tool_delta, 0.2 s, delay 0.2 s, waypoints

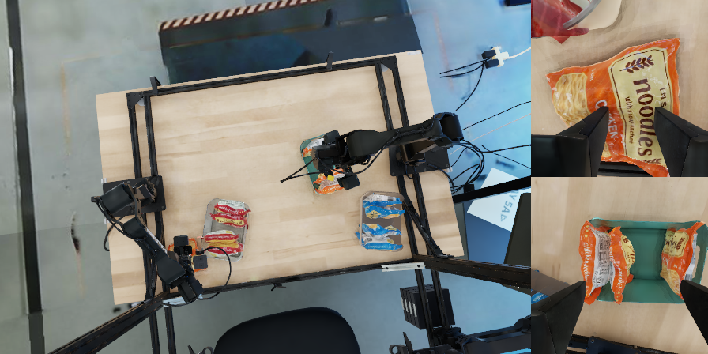R 218 1252 225, -9 100 -4, -36 0 93, 79. L -264 1408 -76, -1 100 5, 11 5 -99, 35. Camera 1448, 0 99 15, 100 0 0

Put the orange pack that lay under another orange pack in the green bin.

R500500500500500499501 L502472503501499500499
